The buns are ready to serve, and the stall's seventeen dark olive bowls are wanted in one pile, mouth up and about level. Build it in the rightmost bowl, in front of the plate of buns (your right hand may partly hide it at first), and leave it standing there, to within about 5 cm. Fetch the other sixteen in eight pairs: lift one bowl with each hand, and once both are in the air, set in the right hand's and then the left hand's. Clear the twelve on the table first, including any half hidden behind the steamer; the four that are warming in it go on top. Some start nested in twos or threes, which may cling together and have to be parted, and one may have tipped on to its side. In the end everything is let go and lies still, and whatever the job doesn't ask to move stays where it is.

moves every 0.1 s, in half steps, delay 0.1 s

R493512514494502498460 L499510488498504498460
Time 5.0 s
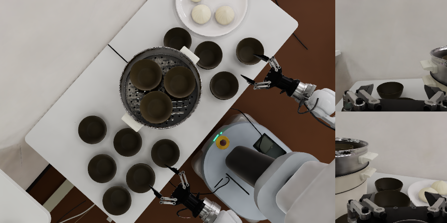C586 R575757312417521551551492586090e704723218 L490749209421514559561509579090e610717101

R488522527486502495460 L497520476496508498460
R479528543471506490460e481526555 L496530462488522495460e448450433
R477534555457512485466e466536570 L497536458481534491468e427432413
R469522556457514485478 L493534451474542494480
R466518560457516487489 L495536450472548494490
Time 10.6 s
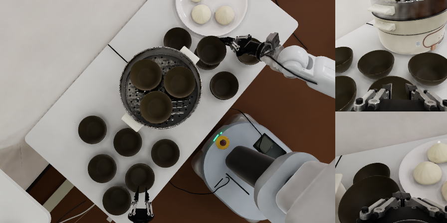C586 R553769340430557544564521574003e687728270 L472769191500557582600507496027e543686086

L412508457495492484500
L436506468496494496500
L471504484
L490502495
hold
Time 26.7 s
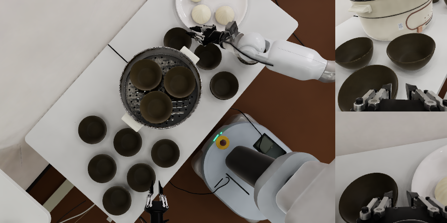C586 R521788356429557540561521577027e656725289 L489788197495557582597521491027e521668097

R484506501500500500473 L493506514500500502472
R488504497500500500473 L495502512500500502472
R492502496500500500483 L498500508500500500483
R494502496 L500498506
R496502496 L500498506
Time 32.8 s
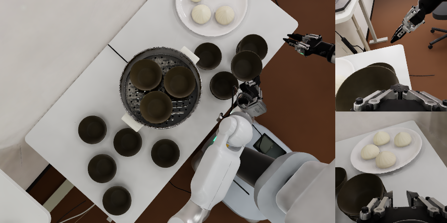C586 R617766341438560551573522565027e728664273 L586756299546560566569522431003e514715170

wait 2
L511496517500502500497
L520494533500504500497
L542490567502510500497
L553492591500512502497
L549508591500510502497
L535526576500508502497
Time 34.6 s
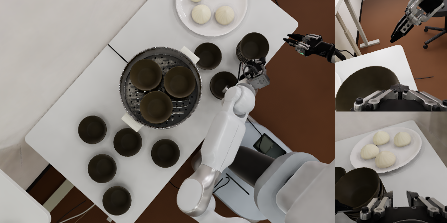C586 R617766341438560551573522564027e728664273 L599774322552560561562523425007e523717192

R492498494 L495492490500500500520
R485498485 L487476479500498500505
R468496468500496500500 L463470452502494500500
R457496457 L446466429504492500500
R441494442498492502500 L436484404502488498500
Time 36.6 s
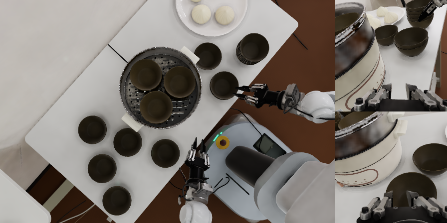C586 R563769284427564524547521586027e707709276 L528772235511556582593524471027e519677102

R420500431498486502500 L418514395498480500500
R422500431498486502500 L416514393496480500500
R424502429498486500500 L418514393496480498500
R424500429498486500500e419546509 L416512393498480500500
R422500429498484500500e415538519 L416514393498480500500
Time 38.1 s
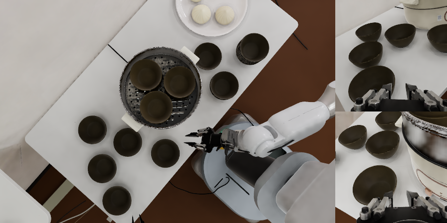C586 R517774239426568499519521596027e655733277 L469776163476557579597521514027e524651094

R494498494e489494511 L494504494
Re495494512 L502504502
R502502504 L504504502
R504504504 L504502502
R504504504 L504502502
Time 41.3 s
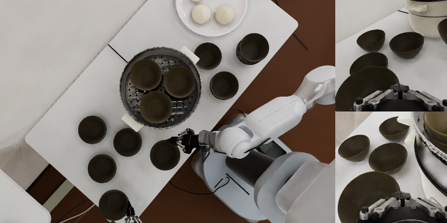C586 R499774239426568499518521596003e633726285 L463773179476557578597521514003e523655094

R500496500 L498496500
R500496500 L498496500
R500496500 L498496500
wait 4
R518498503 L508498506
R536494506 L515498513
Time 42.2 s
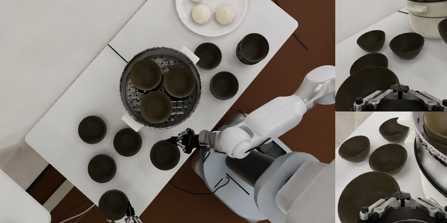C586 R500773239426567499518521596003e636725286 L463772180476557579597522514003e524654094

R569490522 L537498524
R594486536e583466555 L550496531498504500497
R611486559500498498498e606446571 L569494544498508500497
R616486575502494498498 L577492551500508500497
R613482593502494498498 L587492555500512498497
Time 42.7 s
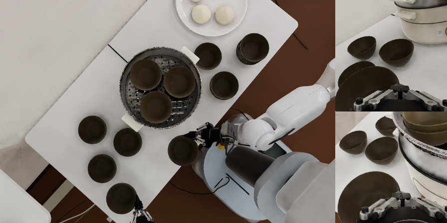C586 R522768247426567496515523596003e655716296 L475770189477557579597523511003e524652094

R608484603502494498498 L589492556500516496497
R599482614504494498498 L587490555500516498497
R595482622504494498498 L585488555500516500497
R584480629504494498498 L587486555502518500497
R580480635506494498498 L585488555502518500497
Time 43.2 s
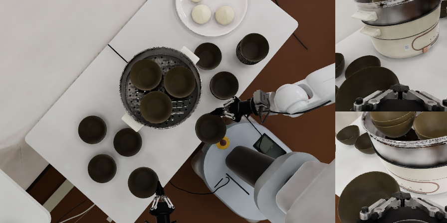C586 R545763270427567488506524597003e683693306 L496768202489557581597523497003e524652094

R574480641506494498498 L585488555500516498497
R571480643504494498498 L587486557500516498497
R567480644504494498498 L587484559502518500497
R565480644506494498498 L587486559502518500497
R563480642506494498498 L583486559502516498497
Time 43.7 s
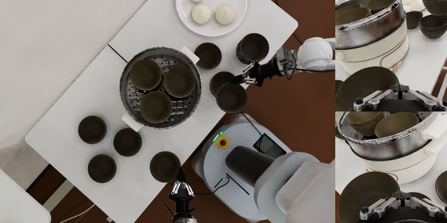C586 R562757299428567481497524597003e698673306 L517766215501558581596523482003e523656094

R564480640504494498498 L583484559502516498497
R564480640502494498498 L582484561502516500497
R562480638502494500498 L582482563502516500497
R558482634504494500498 L580482565502516498497
R558486628504494500498 L576482567502518500497
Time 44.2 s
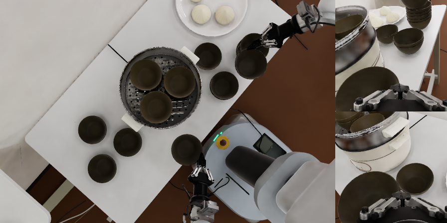C586 R578753330431568475488523597003e701668305 L537763230513558580593522469003e522669097

R540504599502496500498 L574482569502518500497
R528526572500498500498e475538511 L572480571502516500497e507594522
R510556533e473548508 L570480574502518500497e508602529
R503584514 L566480574502516498497
R500584496 L559482578502516500497
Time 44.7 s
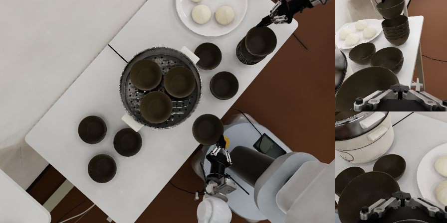C586 R585760346431568474485521597003e697673307 L555759248526558577587522455003e522690105

R500570496 L557486580502516500497
R500546496 L555488582502516500497
R500532496 L551490581500516500497
R500518498 L549490583500514500497
R500514498 L545490585502514500497
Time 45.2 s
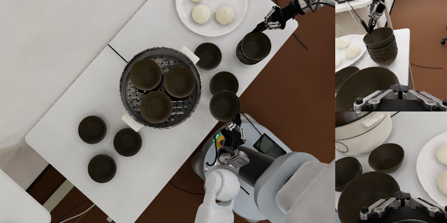C586 R585770346431568474486522596003e693679307 L570756268536558573579522443003e520710125

R500510498500498498526 L545490585502514500497
R500508498500498498526 L541492587500512502497
R508494502500500500521 L543490585500512502497
R518484507500500500506 L541488585500512500497
R537464524 L534490570500510500497
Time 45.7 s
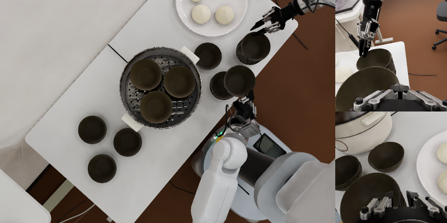C586 R586770346432568474485522596027e693678307 L582752289545557568572522434003e519720150

R546448541 L528492560500508502497
R546446565 L520498541498506502497
R544454573 L514498529
R526470560 L505502514
R513482545 L506502504
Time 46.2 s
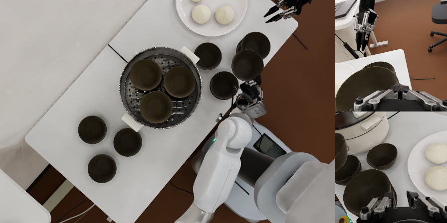C586 R597759359432569474485522596027e695675308 L586751299548558566569522431003e519721164

R501494518 Le492490504
R498498508 Le492490504
hold
hold
hold
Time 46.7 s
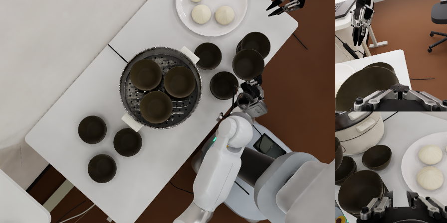C586 R597758361432568474485522596027e693675308 L586751299548558566569522431003e518720165

hold
hold
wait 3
L509496517502504500497
L518492533502506500497
L538486568502510500497
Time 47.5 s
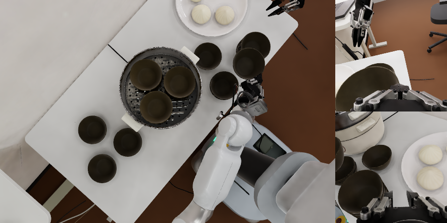C586 R597758361432568474485522596027e693675308 L588750302549558565567523430003e519720170

L552486593502512500497
L549502591502512500497
L538522574500510502497e517482583
L517554545e513492545
L507570522502502500497
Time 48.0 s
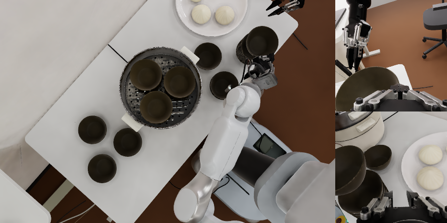C586 R597758361432568474485522596027e693675308 L599752321555556562560524424003e523719188

L500580504
L502572498
L504544500
L504530500e500498504
L504514500e496492506
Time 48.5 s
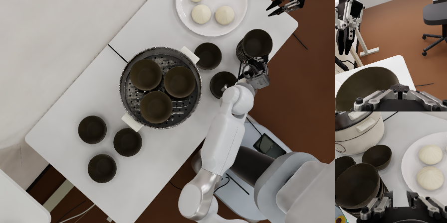C586 R597758361432568474485522596027e693675308 L599766322555556562561524424003e526721189

L502508500
L500502500500500500525
L500502500500500500525
R499500490 L493488490500500500519
R497500480 L483476479500498500505
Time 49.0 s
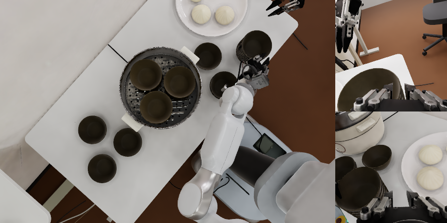C586 R596758360432568474485522596027e695674308 L598767321555556562560524424026e524719186

R496500462500506502500 L457470451500494500500
R495502450500510502500 L438468426500492500500e453486413
R499502426498516504500 L422486407500488500500
R495500414500524508500 L422496401500484500500
R502504400500528506500 L420508397500484498500
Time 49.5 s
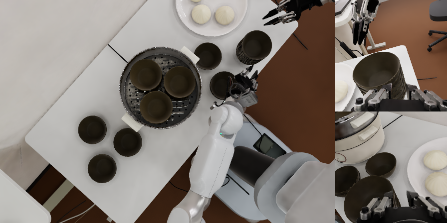C586 R591757348424563484497520598027e703666303 L580763303548557567568524431027e516716166

R506506396498530504500 L418506401500484498500
R502502394498534504500 L410508404500482498500
R498502394498536504500 L411504408500484498500
R497504390498536502500 L407508408498484500500
R495506393498538502500 L403506412500482500500e513458393
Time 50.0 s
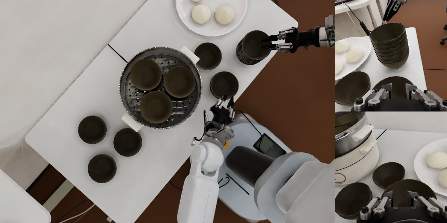C586 R589757326420559513529519594027e710653298 L556766278538557573578524442027e513707135

R488518395496538504500 L403506410500482500500e518456397
R484530395496538502500 L403508410498482500500
R480548399494536502500 L399510412498482500500
R474556400492532504500 L399512412500482500500
R477558418492522502500 L397516410498482500500
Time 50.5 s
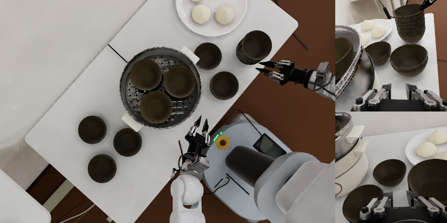C586 R587764308429557542560518578027e707663300 L531767256526556579586524455027e516693113

R476550428494512504500 L397518410498482500500
R485536457496506502500 L393516411498482500500e519450453
R492532469 L393520409496482500500e518454461
R497514488e500524492 L391516413498482500500
R502506494e504512492 L389516413498482500500
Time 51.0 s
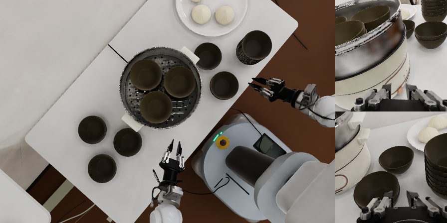C586 R583772297430557544564522574027e703680300 L504770234514556582592522469027e520679101

L387518413498480500500
L389518413498480502500
L391518411496482500500
L389516411496482500500
L385516411498482502500
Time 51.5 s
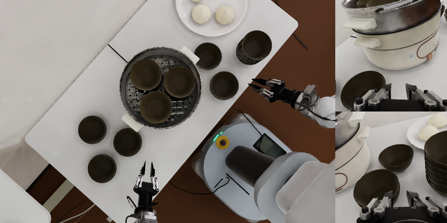C586 R583772297431557544564522574027e703681300 L477773213501557582596522484027e521673098

L389518409498482500500
L395518413498486500500
L403514422498490500500
L423510443498492502500
L444506463e506530502
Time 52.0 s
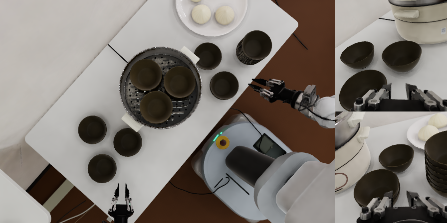C586 R583772297431557544564522574027e703681299 L452776193492558581597522494027e521674098

L477504485e506526500
L492504494
hold
L504504500
L504504500
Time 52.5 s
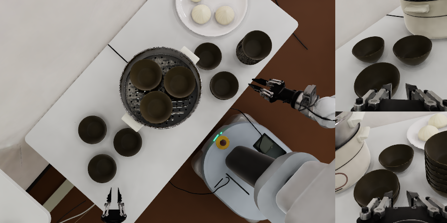C586 R583772297431557544564522574027e703682299 L449776191491557581597523495027e521678099

hold
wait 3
R486512507 L499510516
R473522516 L498522532
R452538531 L495534556
R435550540500502502500 L488544569
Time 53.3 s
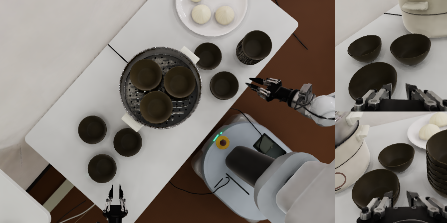C586 R579777300431558543564521574027e701686299 L450781197492558581597522494027e521683101

R438544538 L488540563
R448534529 L489530549
R467522518 L488520527
R477514511 L493510518
R486510505500500502473 L494508508500500500472
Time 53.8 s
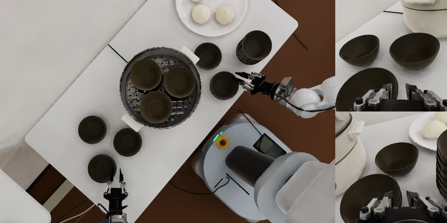C586 R569785306431557544564522574027e695695299 L449788209492557581597522494027e519694108

R490506505500500502473 L494504506500500500472
R496504506500502500482 L498502502500500500483
R498502502
hold
hold
